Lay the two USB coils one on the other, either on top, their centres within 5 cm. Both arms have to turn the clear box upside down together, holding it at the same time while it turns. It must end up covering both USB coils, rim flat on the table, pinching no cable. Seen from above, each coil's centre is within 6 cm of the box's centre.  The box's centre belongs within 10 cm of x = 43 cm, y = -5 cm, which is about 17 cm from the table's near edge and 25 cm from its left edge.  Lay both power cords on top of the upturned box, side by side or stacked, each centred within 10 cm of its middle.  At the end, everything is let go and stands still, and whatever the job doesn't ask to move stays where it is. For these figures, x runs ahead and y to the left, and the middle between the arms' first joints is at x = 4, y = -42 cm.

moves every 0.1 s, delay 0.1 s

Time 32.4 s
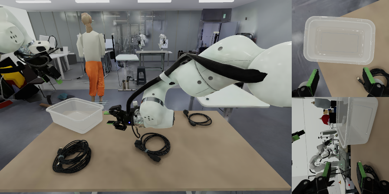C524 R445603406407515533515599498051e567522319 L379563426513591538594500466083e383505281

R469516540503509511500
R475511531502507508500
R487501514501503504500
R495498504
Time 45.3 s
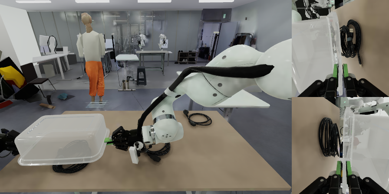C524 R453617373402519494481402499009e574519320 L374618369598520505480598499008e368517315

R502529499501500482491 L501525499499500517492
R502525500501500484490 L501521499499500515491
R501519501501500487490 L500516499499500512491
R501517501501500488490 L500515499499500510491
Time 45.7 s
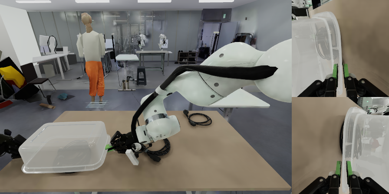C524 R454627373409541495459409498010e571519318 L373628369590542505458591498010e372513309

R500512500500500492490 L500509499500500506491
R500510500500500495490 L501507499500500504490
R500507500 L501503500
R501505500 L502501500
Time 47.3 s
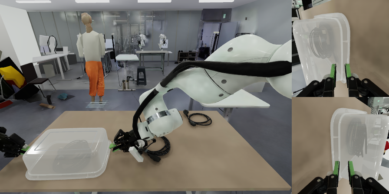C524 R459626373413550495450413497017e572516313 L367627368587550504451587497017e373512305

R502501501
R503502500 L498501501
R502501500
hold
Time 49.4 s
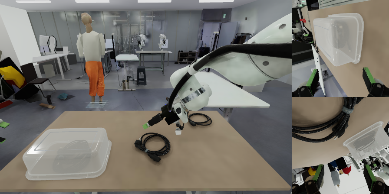C524 R501610395421561499474465410080e585508301 L353601368587550505450587497083e372509296

R547500529531476494500
R548500530530476494500
R549501530530475493500
R549501529529475492500
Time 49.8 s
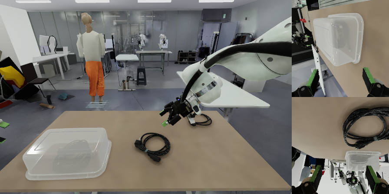C524 R522610407427569502508512401083e589508303 L353601368587550505450587497083e372509296

R549502529528474491500
R549502530528473490500
R549502531526473490500
R550502531525473489500
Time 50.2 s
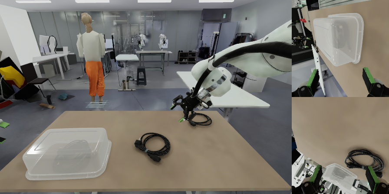C524 R543610420437577506548546425083e592510308 L353601368587550505450587497083e372509296

R550502531524471488500
R551502532523471487500
R551503532521470486500
R552504532520470485500
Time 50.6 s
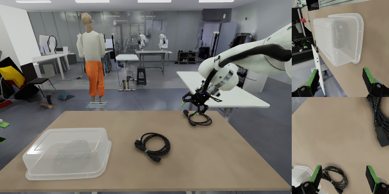C524 R565611432449585511581552472083e596513314 L353601368587550505450587497083e372509296

R552504533518469484500
R553504533517468483500
R553504533515468483500
R553504532513469483500
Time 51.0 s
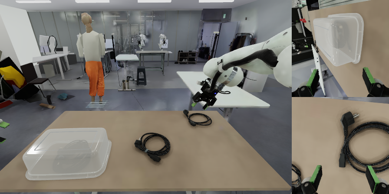C524 R588612445465593514592530526083e599518321 L353601368587550505450587497083e372509296

R546504529510473484500
R538503526508477486500
R525502519506483491500
R519501514505488494500
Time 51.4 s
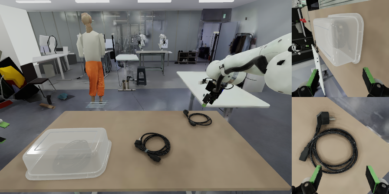C524 R606614456480596517579505561083e603523328 L353601368587550505450587497083e372509296

R510501506503494497500
R502501503
R497501501
R498501501
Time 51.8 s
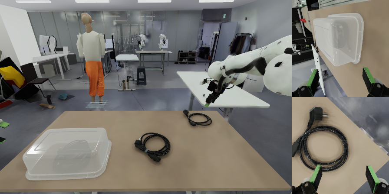C524 R610614458483597519574500567083e604524330 L353601368587550505450587497083e372509297

hold
hold
hold
hold
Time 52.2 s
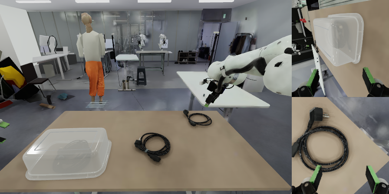C524 R610614458483597519574500567083e604525330 L353601368587550505450587497083e372509297

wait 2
R500516505500500500483
R500532509500501500483
R499543512500501500485
R496540512500500500494
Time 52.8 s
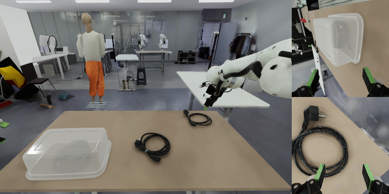C524 R610623460483597519575500567069e604527333 L353601368587550505450587497083e372509297

R495527508
R496522506
R498514504500500500460
R498511504500500500460
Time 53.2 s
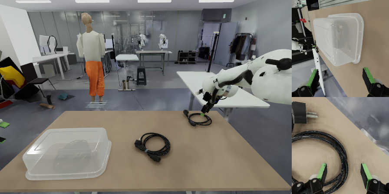C524 R608635463483597519575500567065e604533338 L353601368587550505450587497083e372509297

R498505503500500500460
R499501501500500500460
R500498500500500500460
R500500499500500500462
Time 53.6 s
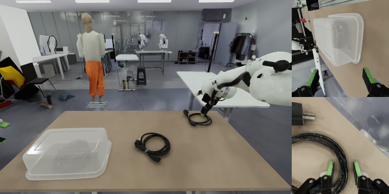C524 R608637464483597519575500567033e604535340 L353601368587550505450587497083e372509297

R500500499500500500471
R501501499500500500479
R501490499500500500482
R501479499500500500482
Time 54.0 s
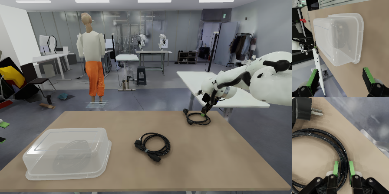C524 R608637464482596520575500567018e604534339 L353601368587550505450587497083e372509297

R500465499499500500482
R499460499
R500468500
R501476500
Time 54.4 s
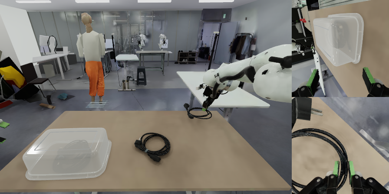C524 R607624464482596519575501567018e604531336 L353601368587550505450587497083e372509297

R501489500
R500495500
hold
hold
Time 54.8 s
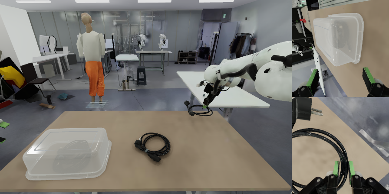C524 R608620464482597519574501567018e604530335 L353601368587550505450587497083e372509297

R501498501
R501498501
hold
hold
hold
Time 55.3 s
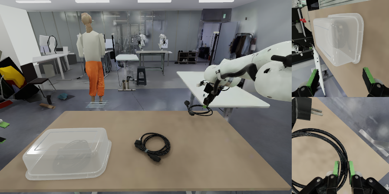C524 R608620464482597519575501567018e603529335 L353601368587550505450587497083e372509297

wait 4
R486488494
R473477488
R457466479
R453465475
R451470474
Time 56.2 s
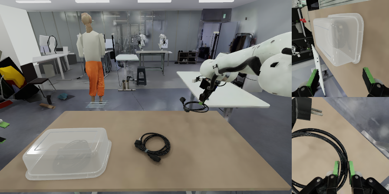C524 R595609459482597519574501567018e599523329 L353601368587550505450587497083e372509297

R449473474500499499490
R448479473
R447481473
R446486472
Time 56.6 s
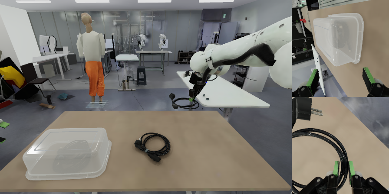C524 R573598448483597518574500568018e593515318 L353601368587550505450587497083e372509297

R444489473
R443495472
R444497473
R445500473501500500490
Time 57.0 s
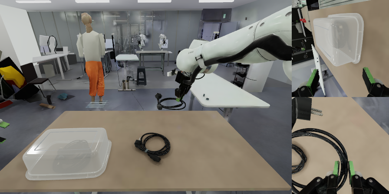C524 R549594437483597518574500568018e588511310 L353601368587550505450587497083e372509297

R444500473
R444501473
R444500473501499500490
R444500473
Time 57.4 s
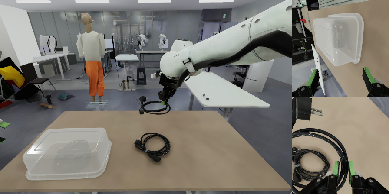C524 R524593425483597519573500568018e583510305 L353601368587550505450587497083e372509297

R444501473
R443501473
R443501475
R443501476
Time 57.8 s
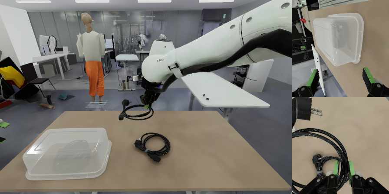C524 R500593413482597519573500569018e579510304 L353601368587550505450587497083e372509297

R443500475
R442500474
R442499475500499500490
R443500475
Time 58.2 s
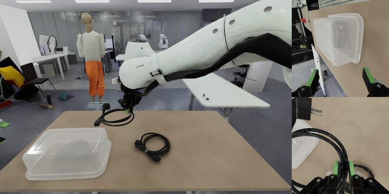C524 R476594402482597519573500569018e572513307 L353601368587550505450587497083e372509297

R443500475
R442500475
R441499475
R442499476
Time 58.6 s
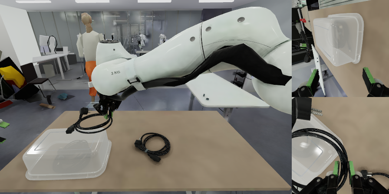C524 R451594391482597519572500569018e561519310 L353601368587550505450587497083e372509297

R442499475
R457512482
R472524489
R490528500
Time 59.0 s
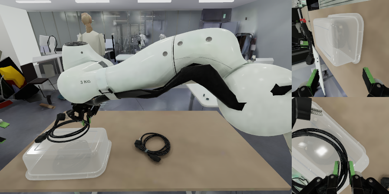C524 R431597381483597519572500569018e549528313 L353601368587550505450587497083e372509297

R496523501
R500516500
R500512499
R499506500500499501527
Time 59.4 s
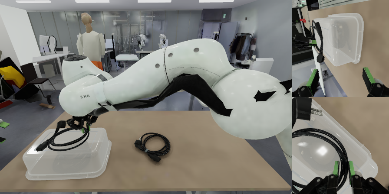C524 R429606381483597519572500569018e547531315 L353601368587550505450587497083e372509297

R499503500500499501527
R500501500500499500527
R500501499500499500520
R500501499500499500512
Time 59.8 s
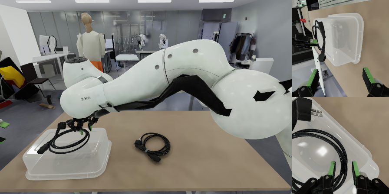C524 R429607381482597519572500569037e547531315 L353601368587550505450587497083e372509297

hold
hold
hold
hold
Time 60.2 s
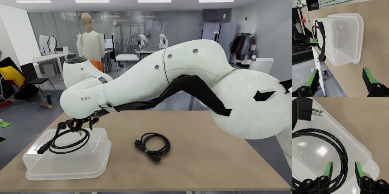C524 R429607381482597519572500570045e547531315 L353601368587550505450587497083e372509297

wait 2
R503482501
R506464501
R531466504499501500538
R552484506499502499538
